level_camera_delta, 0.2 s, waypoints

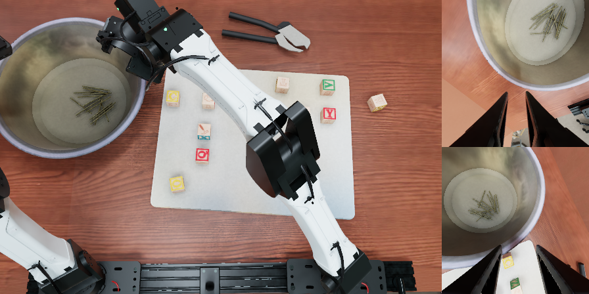R -156 715 424, -38 87 33, 35 -20 92, 51. L -453 661 329, -5 99 9, 77 10 -63, 27. Camera 856, 1 95 31, 100 -1 0

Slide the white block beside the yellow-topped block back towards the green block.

R571485502498495497501 L500501500500500500501
